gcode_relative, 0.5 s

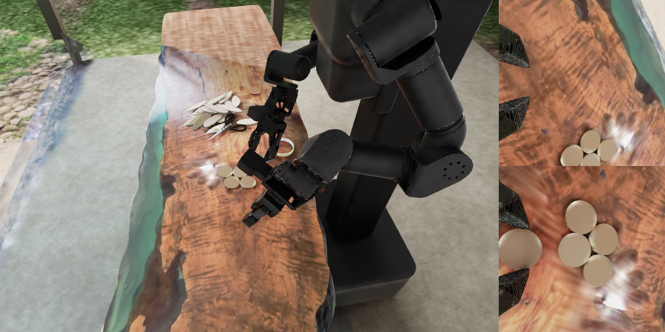R 201 -36 21, 38 21 -90, 50 -87 1, 53. L 279 252 113, 37 -31 -88, -64 -77 0, 40. Camera 371 778 917, -11 -65 -75, -99 17 0

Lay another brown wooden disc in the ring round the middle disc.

T1 G91 G1 X2.4 Y24.6 Z-1.8 A0.3 B0.0 C0.8 S48.1
T2 G91 G1 X0.0 Y0.0 Z0.0 A0.0 B0.0 C0.0 S39.9
